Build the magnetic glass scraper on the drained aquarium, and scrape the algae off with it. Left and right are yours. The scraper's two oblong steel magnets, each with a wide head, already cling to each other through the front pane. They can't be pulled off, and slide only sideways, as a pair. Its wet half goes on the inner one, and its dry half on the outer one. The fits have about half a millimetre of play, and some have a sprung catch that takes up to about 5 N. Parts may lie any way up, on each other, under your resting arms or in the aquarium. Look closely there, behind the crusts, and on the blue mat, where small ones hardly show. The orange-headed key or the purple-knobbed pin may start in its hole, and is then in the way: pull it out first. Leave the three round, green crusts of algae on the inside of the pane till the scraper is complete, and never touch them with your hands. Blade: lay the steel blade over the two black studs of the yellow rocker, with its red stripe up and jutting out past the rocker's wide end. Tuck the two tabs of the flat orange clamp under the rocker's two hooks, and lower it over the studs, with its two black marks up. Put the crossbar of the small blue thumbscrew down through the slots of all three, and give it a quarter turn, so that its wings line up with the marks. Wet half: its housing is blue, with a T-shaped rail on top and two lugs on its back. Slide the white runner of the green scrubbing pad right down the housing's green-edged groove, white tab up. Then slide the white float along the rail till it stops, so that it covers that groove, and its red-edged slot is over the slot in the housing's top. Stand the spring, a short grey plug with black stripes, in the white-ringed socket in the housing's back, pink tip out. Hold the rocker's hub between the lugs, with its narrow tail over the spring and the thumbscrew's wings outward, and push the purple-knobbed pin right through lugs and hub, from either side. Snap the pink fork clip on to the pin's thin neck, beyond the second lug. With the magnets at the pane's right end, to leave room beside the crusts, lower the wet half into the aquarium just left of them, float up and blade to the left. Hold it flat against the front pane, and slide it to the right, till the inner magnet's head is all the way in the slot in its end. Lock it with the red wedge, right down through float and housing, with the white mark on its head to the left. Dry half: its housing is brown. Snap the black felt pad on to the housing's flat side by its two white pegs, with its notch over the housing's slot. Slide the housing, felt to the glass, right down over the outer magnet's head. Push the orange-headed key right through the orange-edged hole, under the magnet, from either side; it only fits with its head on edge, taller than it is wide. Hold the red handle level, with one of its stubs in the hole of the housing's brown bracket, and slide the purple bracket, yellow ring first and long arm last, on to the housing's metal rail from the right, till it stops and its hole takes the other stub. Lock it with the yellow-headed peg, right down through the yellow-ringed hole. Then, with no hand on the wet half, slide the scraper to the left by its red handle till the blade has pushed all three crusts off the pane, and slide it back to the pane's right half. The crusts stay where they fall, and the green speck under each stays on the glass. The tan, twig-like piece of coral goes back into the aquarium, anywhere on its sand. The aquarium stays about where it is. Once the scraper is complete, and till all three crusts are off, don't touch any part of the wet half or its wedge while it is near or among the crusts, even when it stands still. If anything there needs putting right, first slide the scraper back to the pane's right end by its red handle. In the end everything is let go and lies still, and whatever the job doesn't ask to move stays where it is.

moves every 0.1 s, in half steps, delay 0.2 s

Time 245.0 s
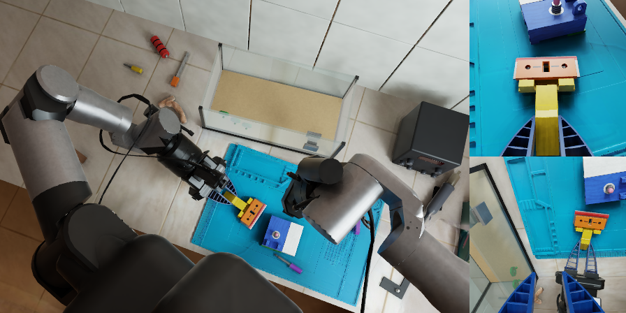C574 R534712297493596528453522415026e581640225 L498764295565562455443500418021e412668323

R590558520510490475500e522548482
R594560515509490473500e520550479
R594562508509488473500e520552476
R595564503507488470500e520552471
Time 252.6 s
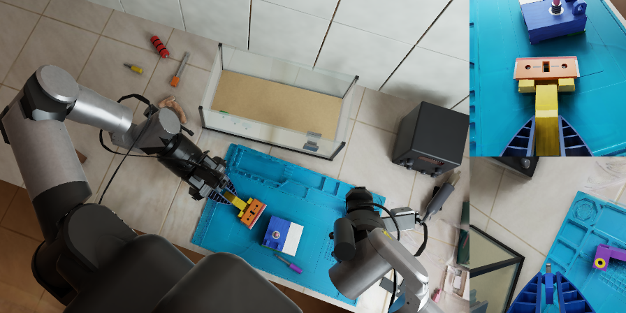C574 R566741293519585548501549413014e591671204 L498764295565562455443500418021e412668323

R359544495481530549493e470530563
R366536488478530544495e468528559
R375528483475526539495e468524555
R388520482476522533495e470520547
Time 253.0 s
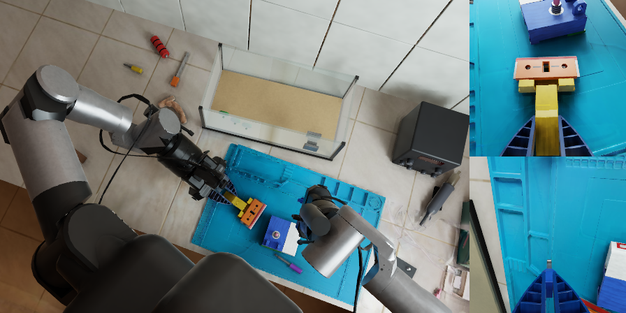C574 R536751291494594533464529412007e586677217 L498764295565562455443500418021e412668323

R405514483479520527495e472516538
R424510483482516520495e477514531
R445506487487512513495e483510522
R467504492493506507495e489506513
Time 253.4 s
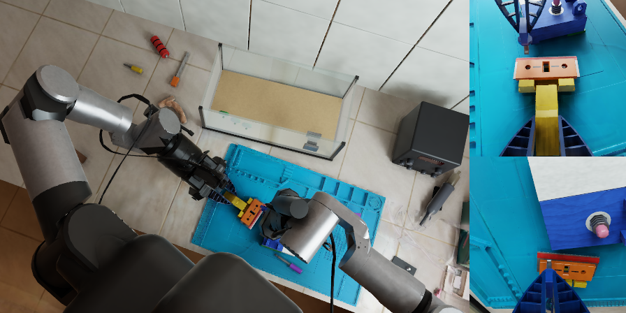C574 R516754287479596520446505416007e580680225 L498764295565562455443500418021e412668323

R486502497e496502505
hold
hold
hold
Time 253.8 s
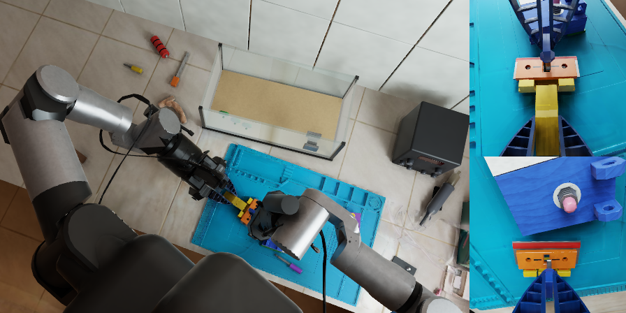C574 R512755286476596517444501417007e578681227 L498764295565562455443500418021e412668323

hold
hold
R502500499e502500499
R505502501501502497495e500500500
R507502500502504496495e500500500
Re500500500
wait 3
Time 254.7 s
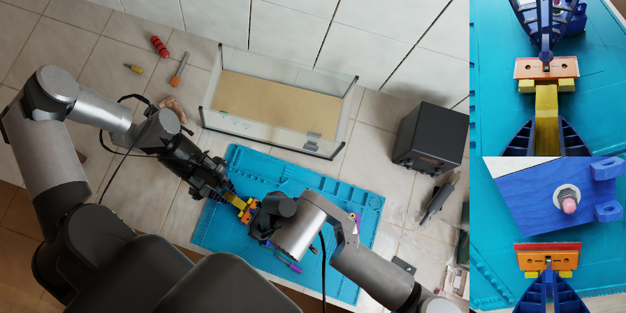C574 R513755286478596518443502418007e578682227 L498764295565562455443500418021e412668323

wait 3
R500504500
R498510501
R498508501
R497508502
R498510501
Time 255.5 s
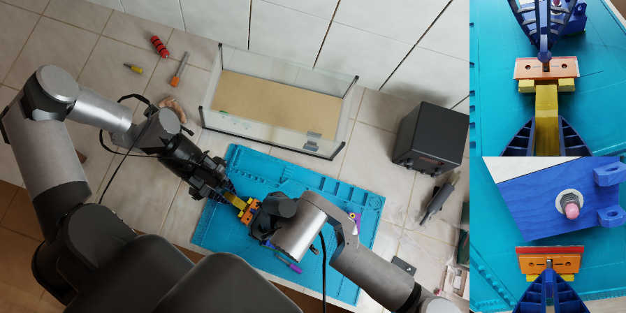C574 R513756286478596519443503418006e578682227 L498764295565562455443500418021e412668323

R498508501
R498508501
R498510501
R498508501
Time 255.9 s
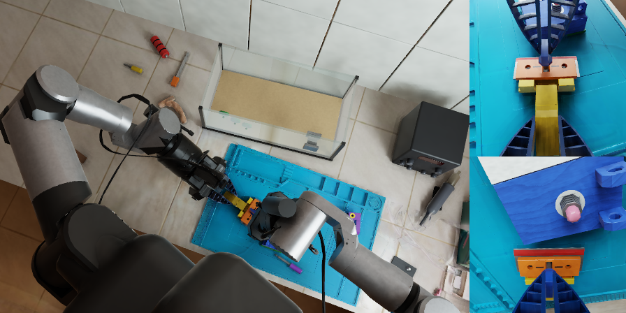C574 R513757286478596519443503418006e578683227 L498764295565562455443500418021e412668323

R498504501
hold
hold
hold
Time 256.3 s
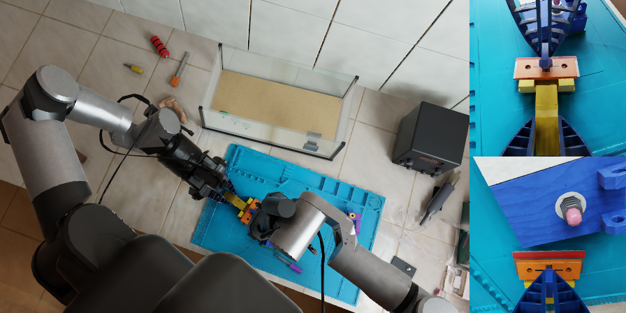C574 R513758286478596518443503418006e578683227 L498764295565562455443500418021e412668323

hold
hold
R500494500 L500488500
R500486500 L500476500
R498486501 L498482501
R503494501 L501492502
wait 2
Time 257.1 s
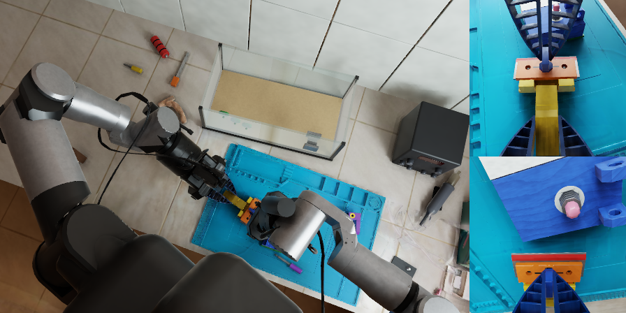C574 R513757286478596519443503418006e578682227 L498761295565562455443500418021e412666323

R502500499502484499495
R502500499502470499495
R503500501501468497495
R504500502502468496495
R502502503503468498495
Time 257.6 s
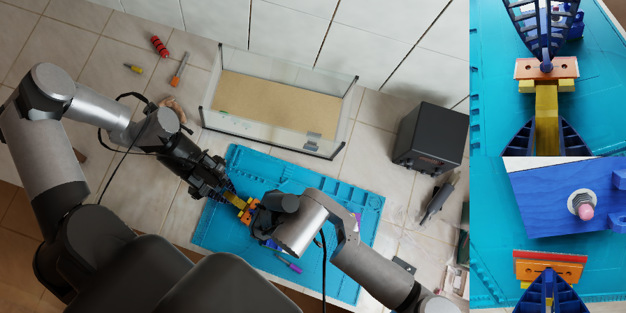C574 R513757286476596516459504409006e578681228 L498761295565562455443500418021e412666323

R501502502502468499495
R501502502501466497495
R501500502502466496495
R503500501502468496495
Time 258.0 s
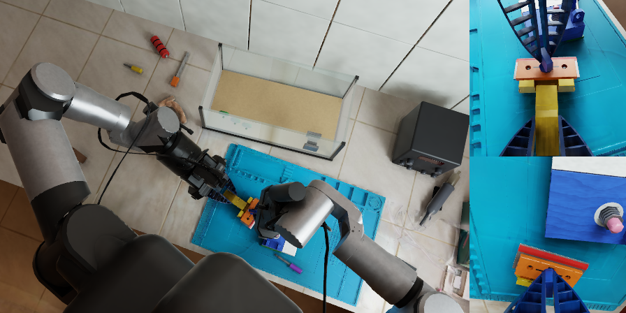C574 R513757286473596511484507402006e577680230 L498761295565562455443500418021e412666323

R503500501502468496495
R501500502502466499495
R499500503502466499495
R499500503502468496495
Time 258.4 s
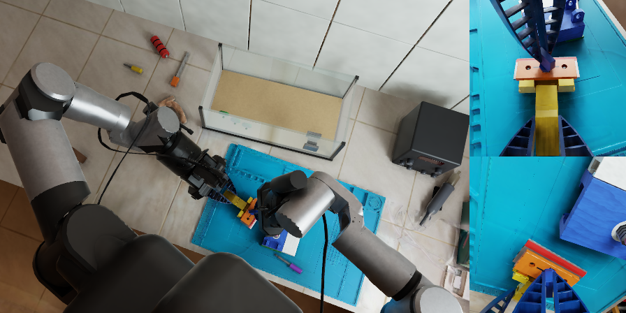C574 R513757286473596506510509401006e576678232 L498761295565562455443500418021e412666323

R501500502502468496495
R501500502502466499495
R501500502502466499495
R499500503502468496495
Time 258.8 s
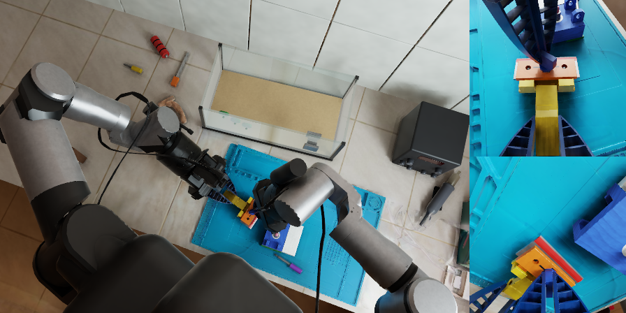C574 R513757287473596501535511407006e573678236 L498761295565562455443500418021e412666323

R499500503502468496495
R501500502503466498495
R501500502503466498495
R501500502502468496495
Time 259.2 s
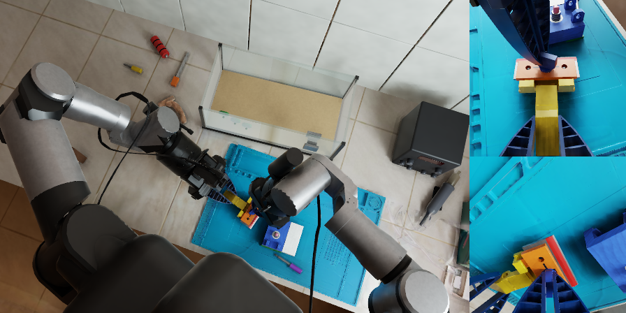C574 R513757287475597497558512419006e570677239 L498761295565562455443500418021e412666323

R501502502501468497495
R500500500501466497495
R500500500502466496495
R500500500502482499495
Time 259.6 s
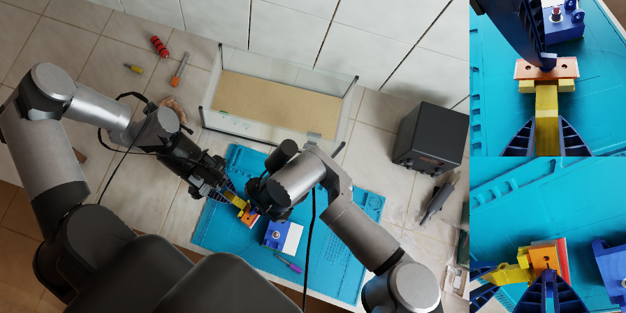C574 R513757287478597492577513437006e567676242 L498761295565562455443500418021e412666323

hold
hold
hold
R500500500500500500516
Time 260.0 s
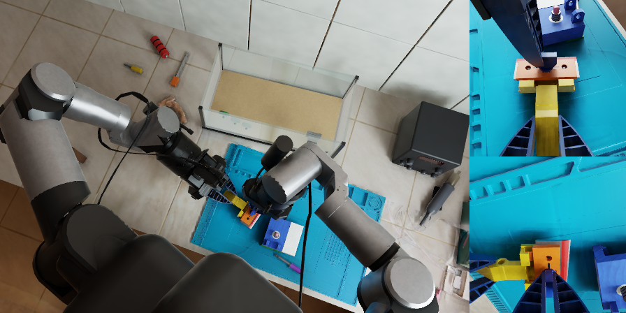C574 R513757287479597491582512443006e566676243 L498761295565562455443500418021e412666323

R500500500500500500516
R498500501500500500512
hold
hold
hold
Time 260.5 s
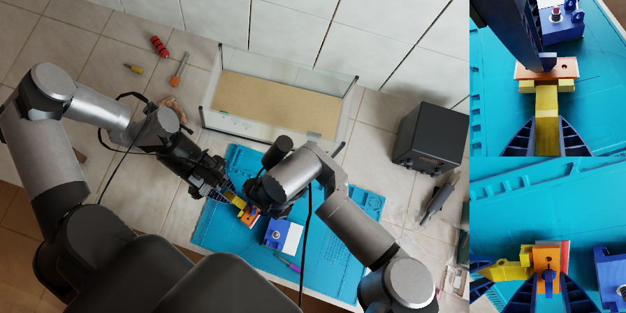C574 R513757287479597491581512443021e566675243 L498761295565562455443500418021e412666323

hold
R507464503
R515430505
R515406512502500499509
R507402507502500499509
R501396506502500499505
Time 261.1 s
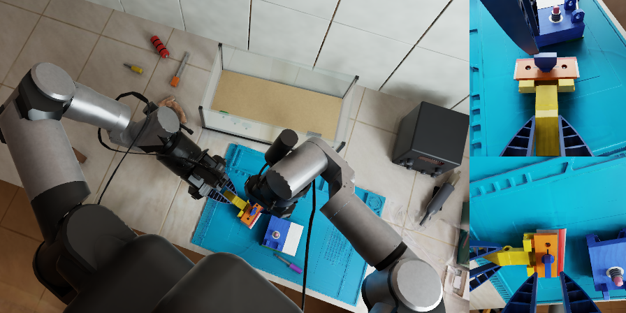C574 R514745287479597490581512443025e567670243 L498761295565562455443500418021e412666323

R503394505
R503436505
R503478505
hold
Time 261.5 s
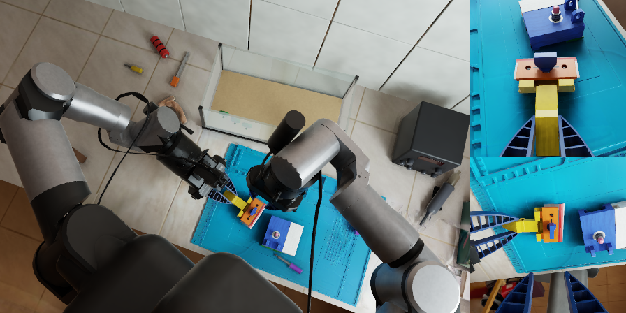C574 R514727288479597491582512444030e568662244 L498761295565562455443500418021e412666323

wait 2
R502500499e503500498
R501502497498506501500e506500494
R501504495497512502500e509502492
R504508491495516503500e513506490
R501512486491520505500e515508486
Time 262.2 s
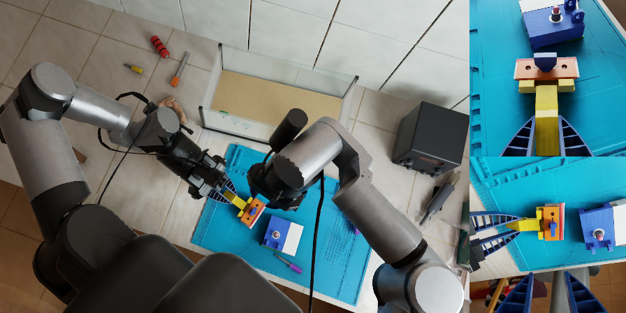C574 R515727288478597490579512440030e569661243 L498761295565562455443500418021e412666323

R501514483488526507500e518508484
R503516482486532508500e521508480
R504516479484536508500e523510476
R503518475482540509500e523512476
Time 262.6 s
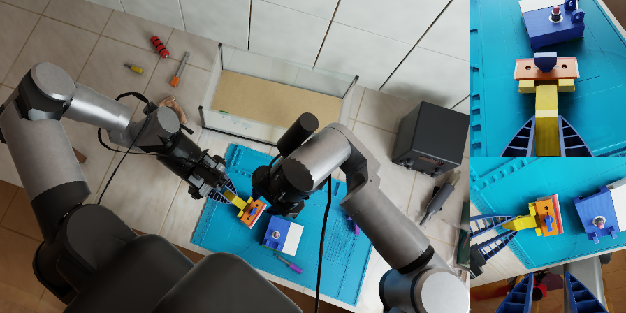C574 R515729285471595488565510425030e572662240 L498761295565562455443500418021e412666323

R502518473478544511500e525512473
R504520472475548508500e526512470
R504520472473552509500e525512468
R501518471470554512500e527512464
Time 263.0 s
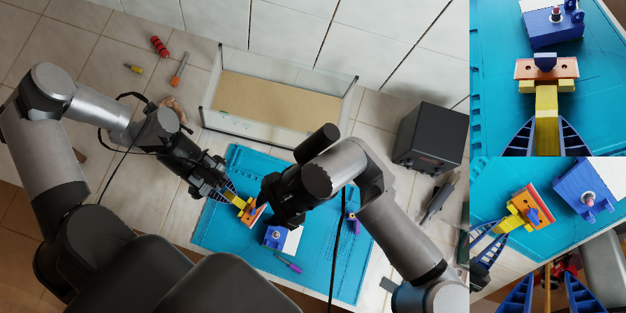C574 R515733280460591484536500407030e577664235 L498761295565562455443500418021e412666323

R505518469466556509500e526514463
R503518470464558510500e525514461
R503516470461560512500e525512457
R506516471457562510500e524512455
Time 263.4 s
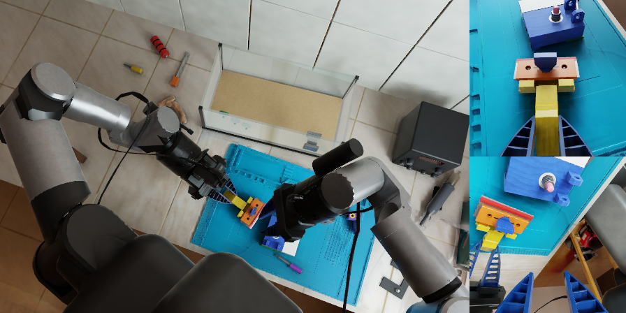C574 R514735274446583483495477403030e582666228 L498761295565562455443500418021e412666323

R507516473455564511500e523510453
R507516473453566512500e524510450
R509518473449566512500e521510450
R510516475447564513500e519508451
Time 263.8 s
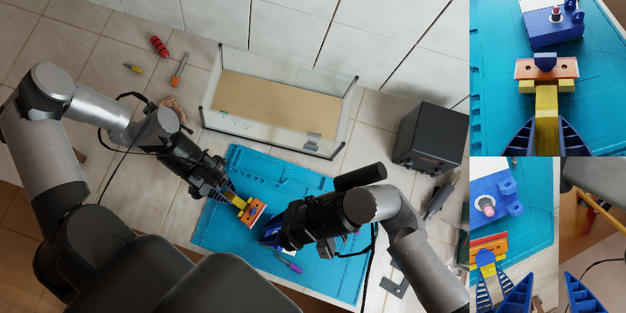C574 R515738269432572487456446429030e587668218 L498761295565562455443500418021e412666323

R514516477446564512500e516506450
R515516479445566513500e514504447
R518518480444564516500e514504447
R522520479444564516500e511502449
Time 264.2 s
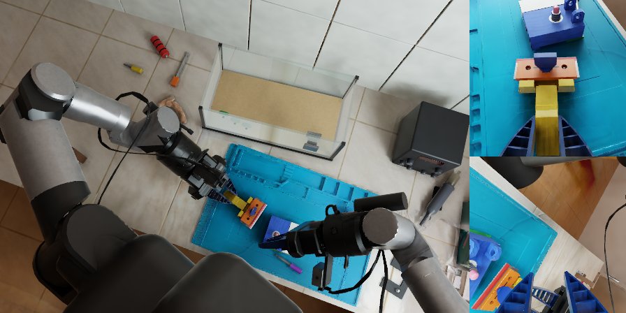C574 R518740265421561497440422483030e590669208 L498761295565562455443500418021e412666323

R524520481443564514500e510500447
R524522478444560516500e506498449
R527522479445558517500e506498452
R531524478445558517500e504496453
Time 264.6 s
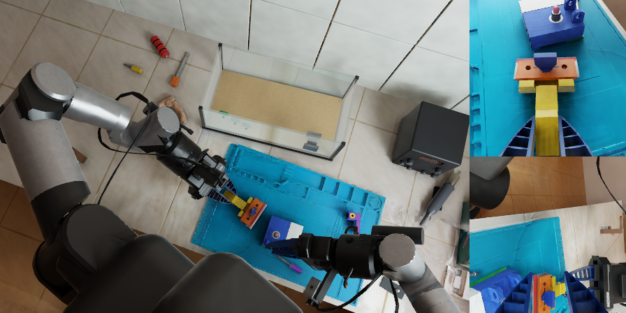C574 R522744262416553512456421543030e593669197 L498761295565562455443500418021e412666323

R531524478449556517500e502494454
R530526477449554517500e501492455
R530526477451552516500e500492458
R532526476456548515500e498492462
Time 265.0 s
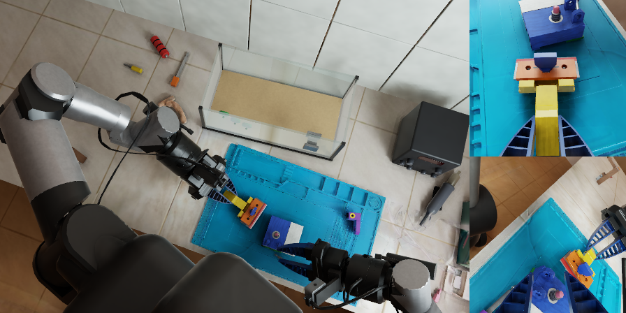C574 R529748259418550527493444582030e593668188 L498761295565562455443500418021e412666323

R531524474458546516500e498492466
R529524475462542514500e497492469
R525522475466538514500e497492472
R523520476470534512500e496492474
